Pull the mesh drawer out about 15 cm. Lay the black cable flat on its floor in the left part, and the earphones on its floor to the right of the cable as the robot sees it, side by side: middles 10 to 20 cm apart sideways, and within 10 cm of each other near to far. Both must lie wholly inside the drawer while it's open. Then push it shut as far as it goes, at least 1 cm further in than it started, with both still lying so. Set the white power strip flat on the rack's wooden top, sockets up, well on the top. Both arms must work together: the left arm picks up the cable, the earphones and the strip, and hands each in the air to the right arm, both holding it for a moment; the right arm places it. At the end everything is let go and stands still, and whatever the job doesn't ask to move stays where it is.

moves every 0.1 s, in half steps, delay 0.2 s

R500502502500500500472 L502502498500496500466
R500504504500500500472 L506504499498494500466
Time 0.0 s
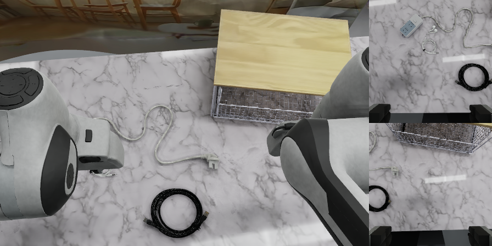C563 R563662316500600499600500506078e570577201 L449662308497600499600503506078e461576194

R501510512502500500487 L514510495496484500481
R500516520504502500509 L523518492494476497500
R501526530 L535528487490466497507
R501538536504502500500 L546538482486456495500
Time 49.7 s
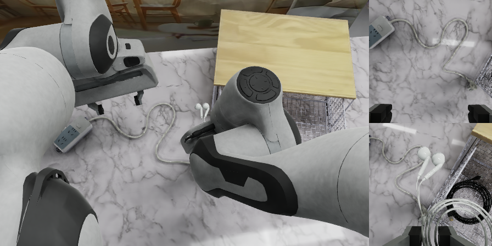C563 R524689340489598515591504542016e565570247 L463682353513594469597493521075e456578261

R595488495494536497490 L442532515501530506500
R595488495494538497490 L442534517503532506500
R589490494496536498490 L444532517503530506500
R593490495496536498490 L442536519505530507500
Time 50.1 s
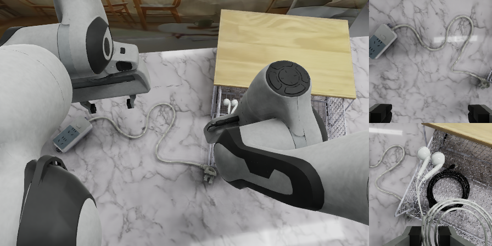C563 R538689341493599514597504524016e568570245 L458685354509594468599493508075e455579265

R595490495496536496490 L442538519505532507500
R589490494496534496490 L444538519505530507500
R589500494496536498490 L440540519505532507500
R589508496496538498490 L438544520505534507500
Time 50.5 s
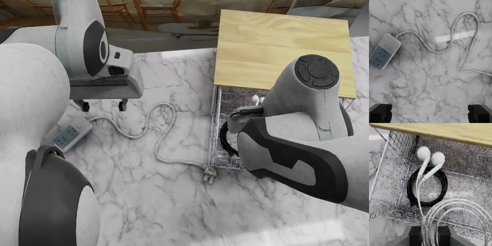C563 R552688343496599512600503506016e570570244 L452689356504595468600494495075e454581267

R571510495498532498490 L444538517503530506500
R560536500500530498490 L444542519503532506500
R550560505500528498490 L442544521506534505500
R535564507502524496490 L448540519506530505500
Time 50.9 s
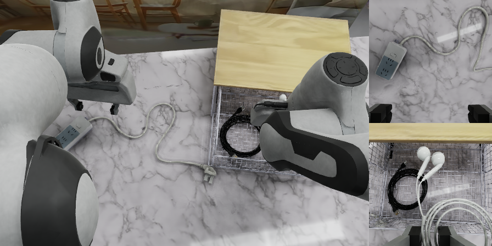C563 R563689343497599512599504489016e571570244 L447694357499595469598495481075e453583270

R526582519502522498490 L446542517506530505500
R519594530504522498490 L444542517506530505500
R515592534504520500490 L446540517506530505500
R516600540506520501490 L442546519504532504500
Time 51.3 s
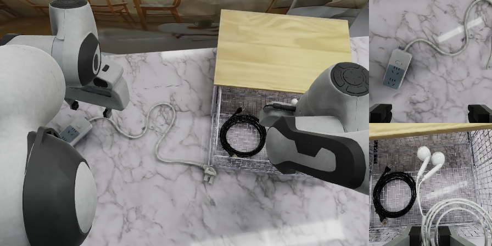C563 R568697344499599514598504479016e569571251 L442699359495596471595496469075e452585273

R514602545506518501490 L440550519504534504500
R510586543506512499490 L446546517504530504500
R508586539508508497490 L446548519506532505500
R509580533510506499490 L448546519506532505500
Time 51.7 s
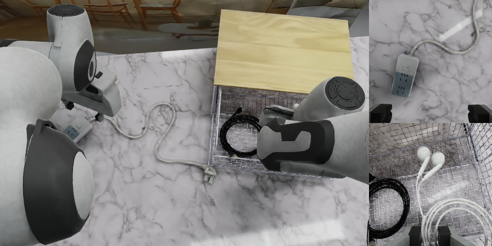C563 R570709348499598517595506470016e566575265 L436705361491596473590496457075e450588276

R508570527510504499490 L450542517506530505500
R508564519510504499490 L455538514504526504500
R507554515508502499490 L457534512504524504500
R505548513506502501490 L461530512504522504500
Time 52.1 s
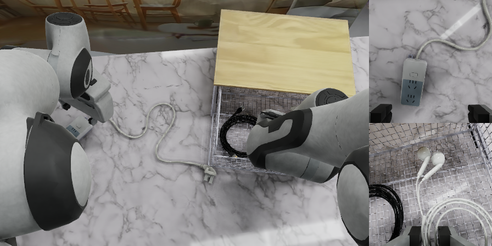C563 R570719351500598522594507468016e565580276 L431710363488596476584497446075e449590279

R503540510506500501490 L465526513504520504500
R503536512 L467524511504518504500
R503532510 L469522511504518504500
R503532510 L469522509504518502500
